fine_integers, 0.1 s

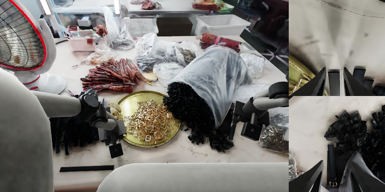R 352 -301 118, -2 2 -100, 50 87 0, 38. L 351 183 12, -1 -1 -100, -31 95 -1, 26. Base. Camera 63 63 590, 69 -1 -72, -1 -100 1
35230,-30120,11785,-8021,-30093,-155,3841,35096,18290,1202,5000,-30940,172,2568,0,0,0

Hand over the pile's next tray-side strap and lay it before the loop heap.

35223,-30129,11782,-8015,-30093,-166,3988,35565,18951,1248,5069,-30973,33,2671,-2,0,1
